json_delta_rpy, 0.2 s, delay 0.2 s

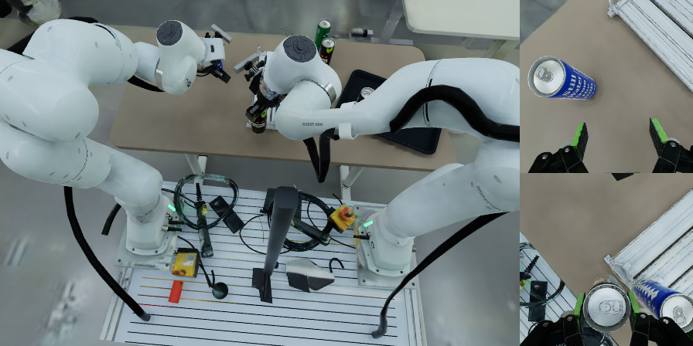R 274 58 152, 22 26 -94, 76 -65 0, 53. L 476 229 99, 47 -17 -86, -55 -82 -14, 84. Camera -305 16 907, 43 3 -90, 8 -100 1

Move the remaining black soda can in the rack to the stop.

{"right": {"position": {"x": 17.1, "y": -0.3, "z": -0.5}, "grip": 0.15}, "left": {"grip": 1.00}}
